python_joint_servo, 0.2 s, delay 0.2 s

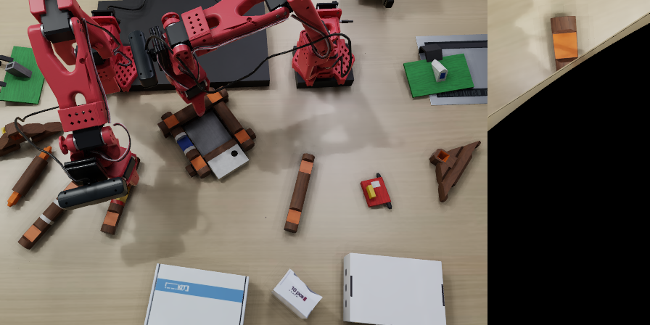R joints -12 9 25 56 60, 189 -149 15, -1 -1 -100, -35 -94 1, 20. L joints 74 27 -16 80 108, 72 -38 51, 1 0 -100, -85 -52 -1, 29. Camera 408 37 641, -36 1 -93, 4 100 -1
right.servo_j([-0.207, 0.166, 0.442, 0.974, 1.052])
right.gripper.move(0.020)
left.servo_j([1.294, 0.465, -0.287, 1.389, 1.882])
left.gripper.move(0.029)

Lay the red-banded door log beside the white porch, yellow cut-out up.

right.servo_j([-0.207, 0.166, 0.442, 0.975, 1.052])
right.gripper.move(0.009)
left.servo_j([1.074, 0.366, -0.237, 1.439, 1.798])
